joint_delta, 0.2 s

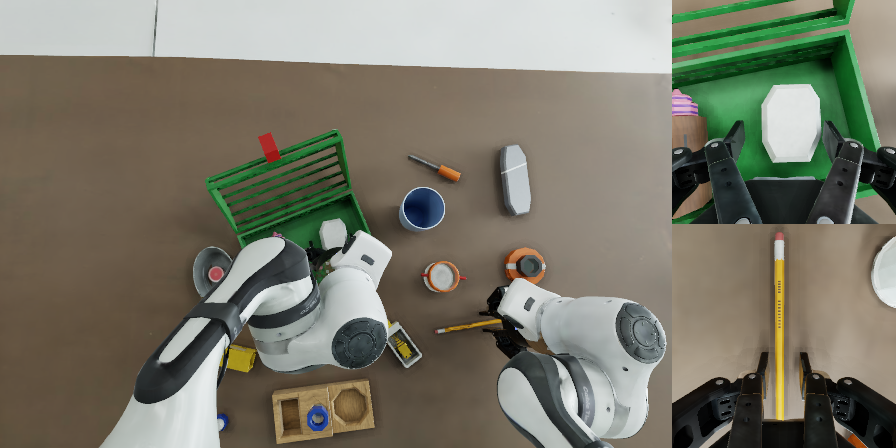R joints 13 -8 -6 -154 16 146 -105, 398 -319 14, -3 17 -99, 98 18 0, 28. L joints -48 24 2 -111 40 146 -86, 545 -9 35, 46 10 -88, 20 -98 0, 73. Camera 449 0 875, 16 -2 -99, 2 -100 2

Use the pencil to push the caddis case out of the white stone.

R500500500496501505499499 L502522502524499502503501
